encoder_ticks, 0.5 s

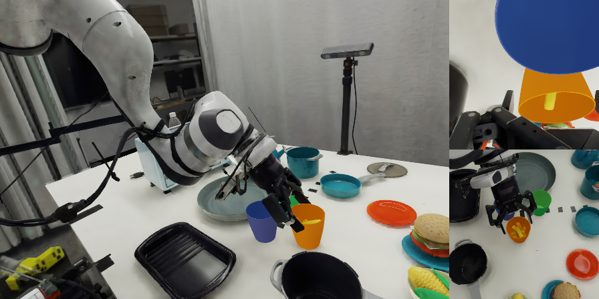R joints 30 46 -44 -123 -20 172 90, 595 -211 67, 19 -54 -82, 94 33 0, 89. Camera 186 -450 414, 62 71 -32, 70 -69 -16
2391,2571,1545,652,1825,4010,3077,89

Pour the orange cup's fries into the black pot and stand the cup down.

2393,2574,1545,653,1834,4011,3072,85
